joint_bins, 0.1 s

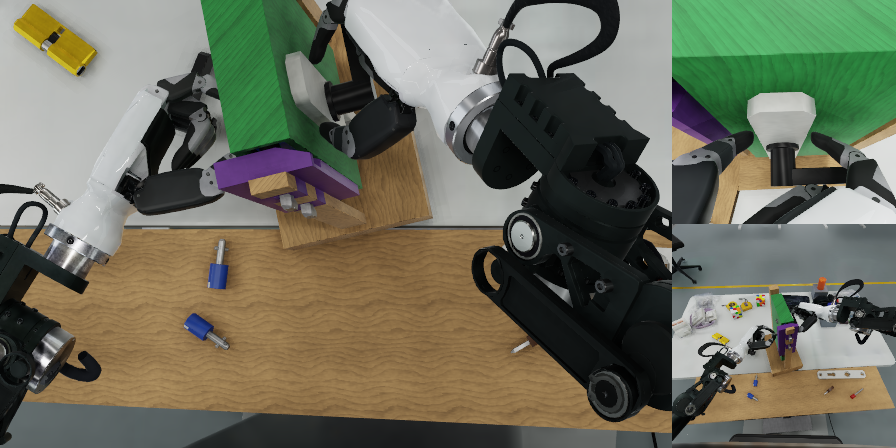R joints 87 -28 -14 82 -31 -5 -5, 451 -6 258, -21 70 -68, 96 28 0, 46, tips -3 102 205, -4 169 213, -13 120 143, -34 125 144, -52 130 146. L joints -8 11 -59 -95 78 8 12, 427 59 225, 28 -96 -8, 96 29 -3, 17, tips 11 117 205, 12 155 209, 20 119 144, 41 125 145, 59 131 146. Camera 317 -162 859, 6 22 -97, 12 -97 -21

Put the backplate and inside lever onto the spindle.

130 121 128 132 128 131 127 131 128 128 128 128 128 128 128 128 128 128 128 128 128 128 128 131 135 125 128 125 122 123 57 128 128 128 128 128 128 128 128 128 128 128 128 128 128 128
